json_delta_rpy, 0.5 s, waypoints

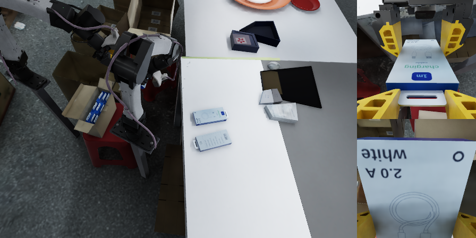R 224 -186 120, -22 70 -68, -95 -30 0, 66. L 203 -114 186, 19 -65 -73, -96 -29 1, 40. Camera -275 -604 865, 46 17 -87, 47 -88 7

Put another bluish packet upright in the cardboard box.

{"right": {"position": {"x": 0.0, "y": -0.1, "z": -0.3}, "rotation": {"roll": 0.0, "pitch": 0.0, "yaw": 0.1}, "grip": 0.92}, "left": {"position": {"x": 1.2, "y": -0.2, "z": 0.9}, "rotation": {"roll": 0.0, "pitch": 0.0, "yaw": 0.6}, "grip": 0.37}}
